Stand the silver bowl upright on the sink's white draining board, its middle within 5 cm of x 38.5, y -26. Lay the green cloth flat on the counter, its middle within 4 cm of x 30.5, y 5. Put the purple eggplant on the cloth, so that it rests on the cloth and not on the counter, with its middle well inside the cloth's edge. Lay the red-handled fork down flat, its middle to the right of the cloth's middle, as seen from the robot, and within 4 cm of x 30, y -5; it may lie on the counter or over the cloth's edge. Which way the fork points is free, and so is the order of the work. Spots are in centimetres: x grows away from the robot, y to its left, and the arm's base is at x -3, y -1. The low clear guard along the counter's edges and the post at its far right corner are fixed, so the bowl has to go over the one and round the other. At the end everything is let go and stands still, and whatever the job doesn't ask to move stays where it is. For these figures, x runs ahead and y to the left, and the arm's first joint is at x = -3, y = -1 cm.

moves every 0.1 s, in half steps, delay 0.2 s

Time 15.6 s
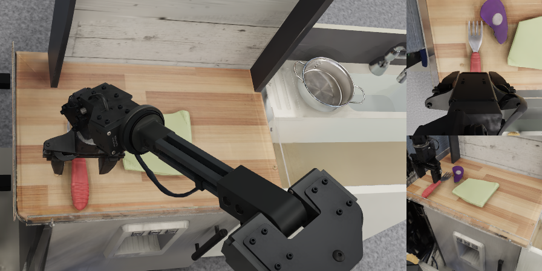C558 R519668324498600501401498487049

R506552495
R504536495495500496460
R505518496495498496460
R503508500497498498465
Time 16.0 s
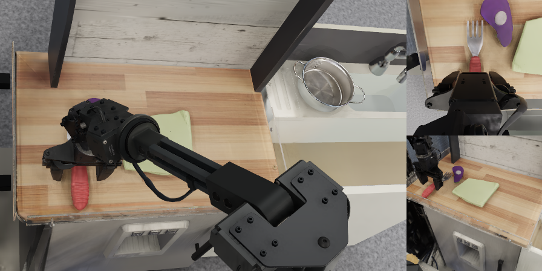C558 R519675323498600502401498488035

R502508497498500499479
R501506498500500497479
R503506500498498496479
R497478498
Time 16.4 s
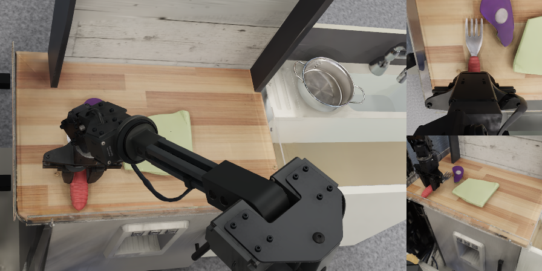C558 R519676323498600501401498488022

R495452496
R483438499
R469430507506500505490
R475452506506500505490
R486476505
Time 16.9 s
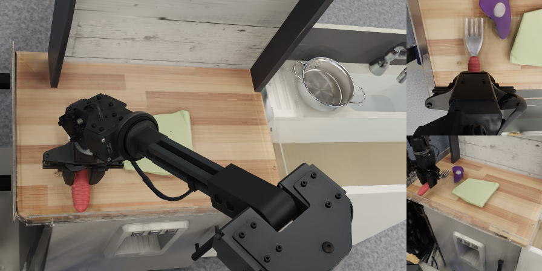C558 R518669321501600497401500487022

R496488505
R496488505
R496490505
R496490505
R498490503
R499494502
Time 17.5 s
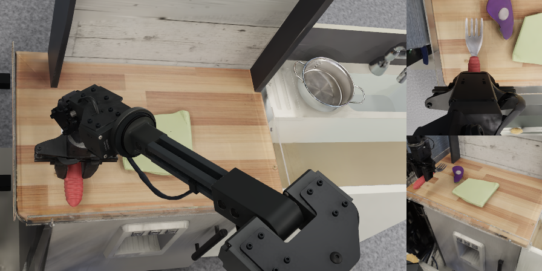C558 R516667321500600499401499487022

hold
hold
hold
hold
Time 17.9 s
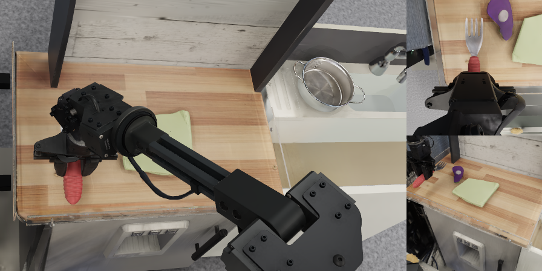C558 R516666322499600499401499487022

R525500507
R547500514
R585502528
R617506535
R630506541500506500490
R632504542500506500490
